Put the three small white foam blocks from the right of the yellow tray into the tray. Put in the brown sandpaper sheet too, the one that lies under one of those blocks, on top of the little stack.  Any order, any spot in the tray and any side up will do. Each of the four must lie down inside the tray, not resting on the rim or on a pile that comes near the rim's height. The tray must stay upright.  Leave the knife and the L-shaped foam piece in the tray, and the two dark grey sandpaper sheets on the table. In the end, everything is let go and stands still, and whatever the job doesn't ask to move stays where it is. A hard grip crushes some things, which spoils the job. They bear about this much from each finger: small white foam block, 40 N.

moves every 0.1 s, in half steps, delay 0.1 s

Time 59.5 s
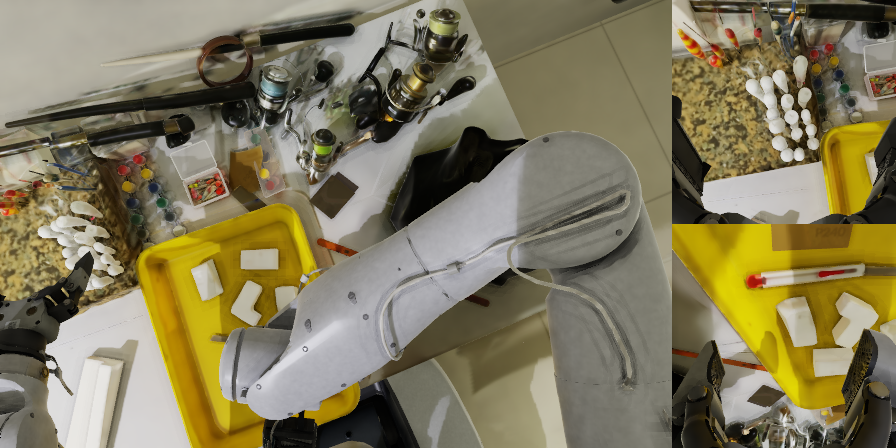C584 R486698226499600493400500508090e548604268 L404671260482558580598500522121e441668142

hold
hold
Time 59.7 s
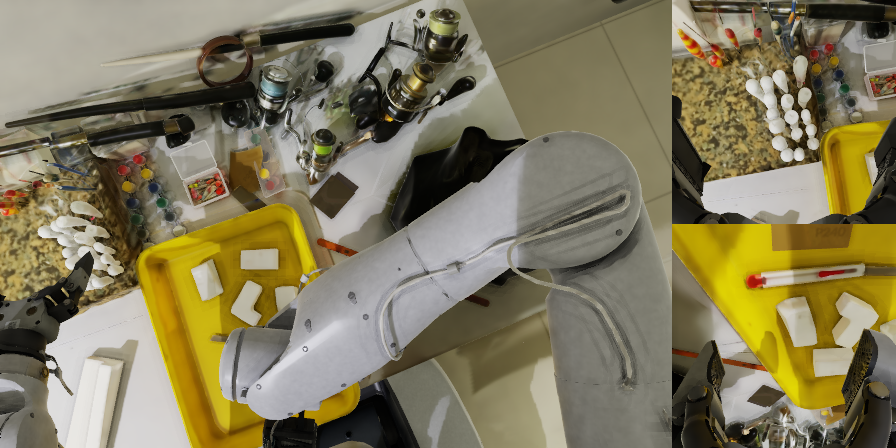C584 R486698226499600493400500508090e548604268 L404671260482558580598500522121e441668142

hold
hold
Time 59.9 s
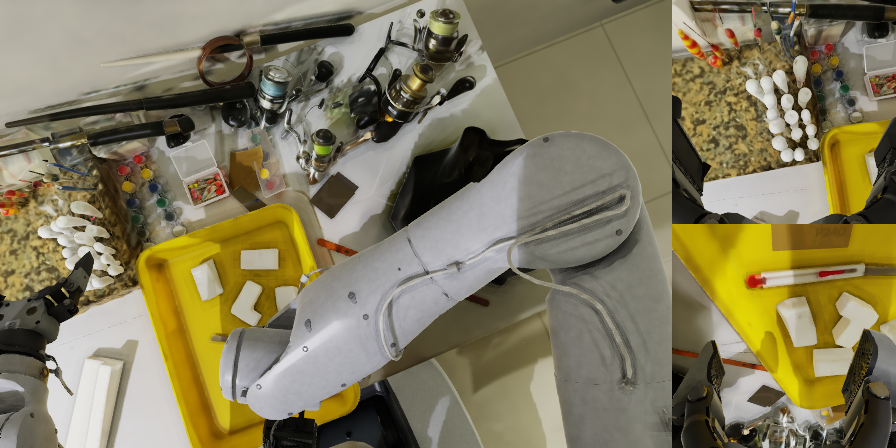C584 R486698226499600493400500508090e548604268 L404671260482558580598500522121e441668142

done
